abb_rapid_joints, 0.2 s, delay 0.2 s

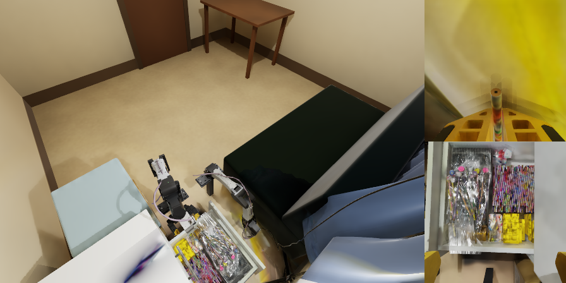R joints -12 77 98 -83 -6 -11, 281 -200 627, 48 1 -88, 2 -100 0, 94. L joints 4 174 97 -12 -21 40, 402 249 15, 1 36 -93, -59 -75 -30, 6. Camera 586 -286 1636, -49 39 -78, 63 78 0
T_ROB_R: MoveAbsJ [-11.6,77.3,98.2,-82.6,-5.8,-10.7], vmax, fine, tool0;
T_ROB_R: g_MoveTo 94.0;
T_ROB_L: MoveAbsJ [3.9,173.5,97.1,-11.6,-20.7,40.3], vmax, fine, tool0;
T_ROB_L: g_MoveTo 5.7;

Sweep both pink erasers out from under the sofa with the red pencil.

T_ROB_L: MoveAbsJ [1.4,172.3,99.8,-17.7,-21.7,24.0], vmax, fine, tool0;
T_ROB_L: g_MoveTo 0.0;
